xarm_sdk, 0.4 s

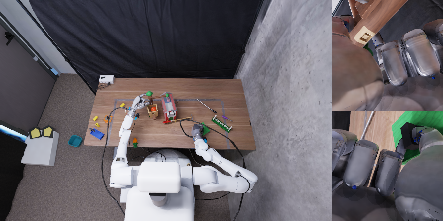R 433 -306 57, 48 -72 -51, -85 -52 -7, 12, tips -52 -152 231, -51 -171 231, -28 -145 135, -6 -146 132, 13 -153 122. L 618 122 255, 22 -97 -13, 97 23 -5, 30, tips -70 147 217, -71 188 219, -37 152 123, -16 154 122, 3 162 113. Camera -103 -32 1455, 46 2 -89, 1 -100 -2
right.set_servo_cartesian([432.8, -306.4, 56.5, -171.8, -59.2, -65.7])
right.set_gripper_position(104)
right.move_thumb(-52.2, -151.9, 230.5)
right.move_index(-50.6, -171.1, 230.8)
right.move_middle(-27.8, -145.1, 135.3)
right.move_ring(-6.3, -146.4, 131.6)
right.move_little(12.8, -152.7, 122.5)
left.set_servo_cartesian([618.1, 121.5, 254.6, -157.8, 81.8, 125.2])
left.set_gripper_position(272)
left.move_thumb(-70.1, 147.4, 217.1)
left.move_index(-70.9, 188.3, 218.7)
left.move_middle(-36.6, 151.7, 123.2)
left.move_ring(-15.8, 154.3, 121.6)
left.move_little(3.3, 161.7, 113.4)

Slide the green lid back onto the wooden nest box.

right.set_servo_cartesian([428.1, -248.1, 102.0, -166.2, -57.2, -58.0])
right.set_gripper_position(0)
right.move_index(-50.6, -171.0, 230.8)
left.set_servo_cartesian([620.1, 124.5, 254.8, -157.5, 81.7, 125.8])
left.set_gripper_position(0)
left.move_thumb(-70.1, 147.2, 217.2)
left.move_index(-70.7, 187.7, 218.6)
left.move_ring(-15.9, 154.3, 121.5)
